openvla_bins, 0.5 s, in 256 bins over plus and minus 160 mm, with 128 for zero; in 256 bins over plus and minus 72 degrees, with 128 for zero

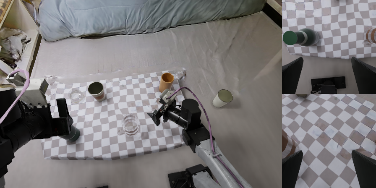R 68 65 686, -71 -40 58, 66 -64 38, 86. L -270 86 456, -5 -22 97, 100 -6 4, 87. Camera 755, 0 -49 -87

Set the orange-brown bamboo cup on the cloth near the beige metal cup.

165 58 141 133 144 165 255 128 128 128 128 128 128 255
